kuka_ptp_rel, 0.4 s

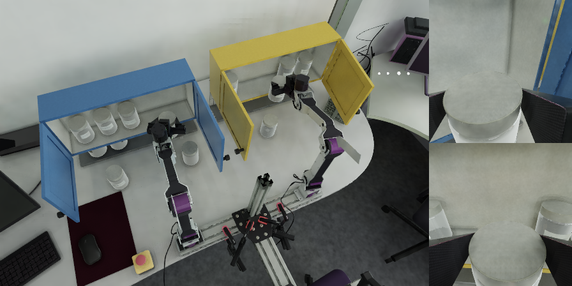R joints -12 92 66 7 -10 -4, 493 -369 275, 94 -2 -34, -2 -100 1, 78. L joints -4 93 60 18 19 6, 490 210 259, 89 -38 -25, -39 -92 0, 74. Camera -294 315 1273, 49 -21 -85, -38 -92 1

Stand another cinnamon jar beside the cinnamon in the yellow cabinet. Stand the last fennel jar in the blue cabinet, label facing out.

R: PTP_REL {A1 1.41, A2 14.55, A3 16.88, A4 -2.21, A5 1.26, A6 0.94}
R: GRIP(37.5)
L: PTP_REL {A1 -2.76, A2 15.86, A3 20.83, A4 -5.35, A5 3.16, A6 0.29}
L: GRIP(34.0)
